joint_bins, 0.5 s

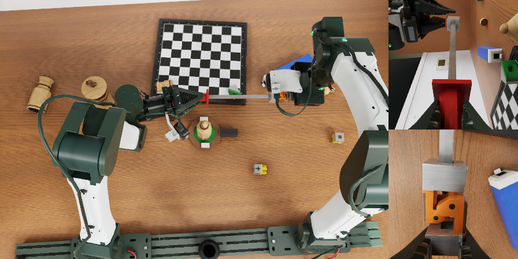R joints -3 104 82 -63 -11 -92, 357 -234 127, 12 18 -98, 99 -1 12, 24. L joints -13 124 43 80 66 96, 363 8 125, 19 -98 -1, 8 2 -100, 20. Camera 8 26 895, 33 0 -94, -5 -100 -1

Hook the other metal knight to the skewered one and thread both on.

127 142 145 125 126 130 0 129 129 129 128 128 128 0
